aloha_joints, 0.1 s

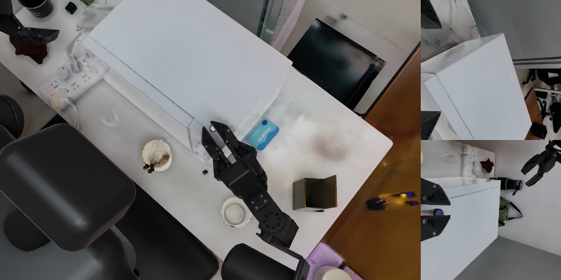R joints 0 -32 -2 -154 -16 52 62, 328 -22 363, 21 91 -36, 97 -15 19, 16. L joints 43 30 82 -150 40 68 -62, 264 426 348, 73 -34 -60, -41 -91 2, 108. Camera 165 -182 1124, 18 19 -97, 72 -69 0
[0.752, 0.519, 1.439, -2.615, 0.694, 1.187, -1.082, 1.00, 0.008, -0.564, -0.029, -2.687, -0.276, 0.909, 1.085, 0.15]

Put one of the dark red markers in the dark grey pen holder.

[0.752, 0.519, 1.439, -2.615, 0.694, 1.187, -1.082, 1.00, 0.022, -0.527, -0.032, -2.658, -0.331, 0.908, 0.915, 0.00]
